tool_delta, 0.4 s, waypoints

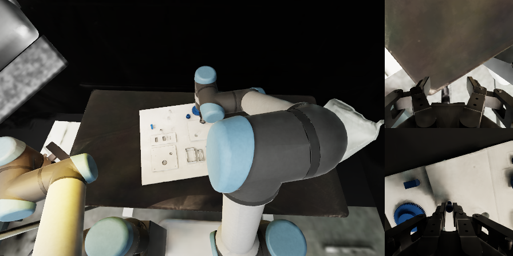R 38 837 519, 0 100 -1, -11 -1 -99, 11. L -464 752 203, 0 100 0, 80 0 -59, 58. Camera 894, -1 87 49, 100 2 0

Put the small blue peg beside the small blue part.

R568525459501500498489 L500500500500500500499
